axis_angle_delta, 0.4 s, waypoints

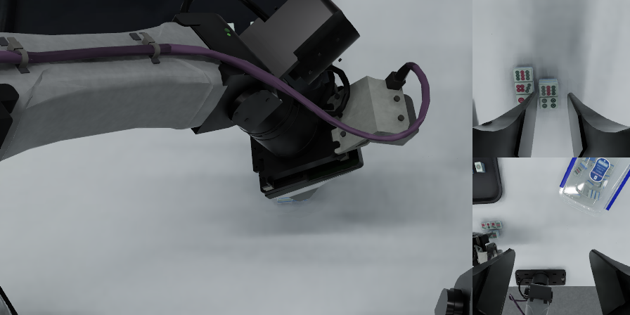R 271 -275 314, 49 0 -87, -1 -100 0, 87. L 185 -80 50, 0 -53 -85, -100 -7 5, 34. Camera -114 -1 717, 43 -1 -90, 0 -100 1

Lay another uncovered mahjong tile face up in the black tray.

right position: 0.0 0.0 0.0
left position: 0.3 -0.5 0.3; rotation: -0.57 -0.78 0.27 3.4; gripper: 3.6
